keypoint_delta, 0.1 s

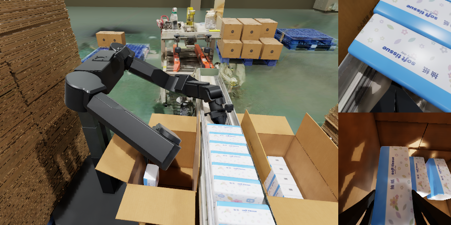R -77 755 623, -13 85 -51, 99 8 -12, 55. L 233 538 648, 24 77 -59, -92 -1 -38, 0. Camera 933, 0 56 83, 100 0 0

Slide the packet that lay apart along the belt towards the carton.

R501542503539495484460488492 L500503496501502502501502503
